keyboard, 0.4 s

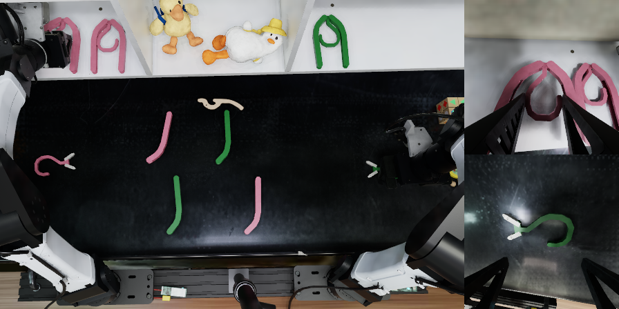R 387 852 159, -9 99 -7, 99 10 7, 92. L -364 753 439, 9 70 71, 100 -8 -4, 46. Camera 891, 1 97 24, 100 -1 0

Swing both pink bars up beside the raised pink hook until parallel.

R> d8 f4 w1 e1 l1 L> a1 f7 w6 x46
